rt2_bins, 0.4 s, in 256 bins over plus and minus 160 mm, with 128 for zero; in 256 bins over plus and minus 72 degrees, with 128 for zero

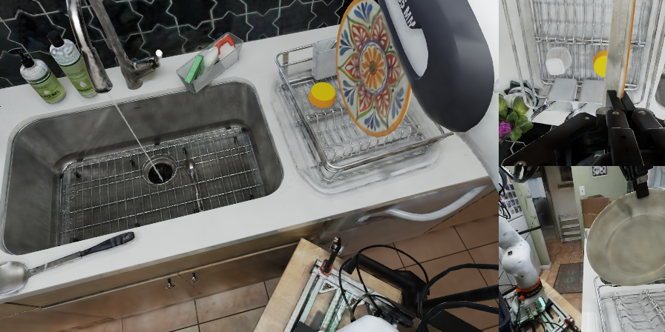R 173 -504 414, 3 -26 -97, 69 71 -17, 4. Camera 136 -2 748, 25 -40 -88, -86 -51 -2

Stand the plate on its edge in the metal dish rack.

0 128 128 105 128 128 128 254
